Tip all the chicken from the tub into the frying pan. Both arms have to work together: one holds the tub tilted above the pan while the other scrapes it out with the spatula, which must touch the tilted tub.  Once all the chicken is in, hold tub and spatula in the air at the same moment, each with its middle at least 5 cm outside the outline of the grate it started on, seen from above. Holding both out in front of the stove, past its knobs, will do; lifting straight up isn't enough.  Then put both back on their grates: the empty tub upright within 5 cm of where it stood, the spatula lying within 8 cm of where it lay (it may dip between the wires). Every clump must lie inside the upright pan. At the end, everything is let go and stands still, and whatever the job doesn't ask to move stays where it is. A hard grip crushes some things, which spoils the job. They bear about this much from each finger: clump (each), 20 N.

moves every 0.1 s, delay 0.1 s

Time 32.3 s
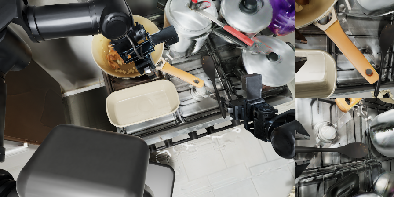C573 R576685306489581557598500519036e605603205 L506672327534594491526482405022e420599311

done
